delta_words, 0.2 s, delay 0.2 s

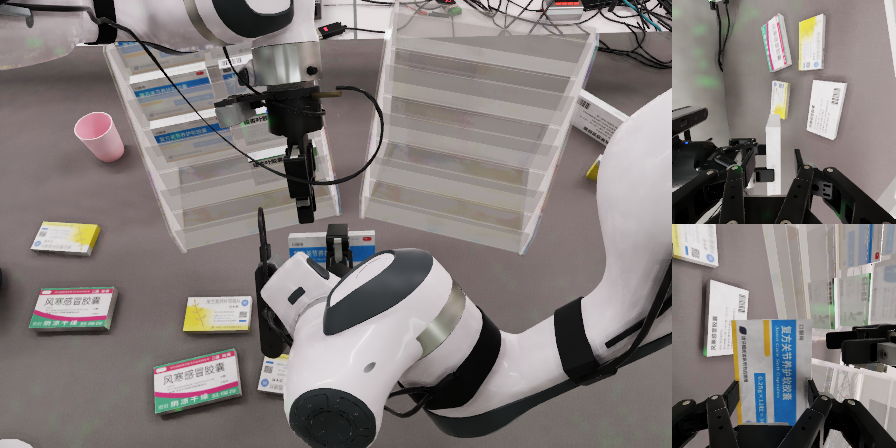R -15 629 316, 1 67 74, -2 -74 67, 75. L -62 578 371, 8 76 -64, 0 64 77, 50. Camera 799, -3 86 52, 100 4 0

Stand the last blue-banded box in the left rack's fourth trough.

R left 13 up 18 away 24 tipaway 2 cw 1 open 1 L right 0 open 1
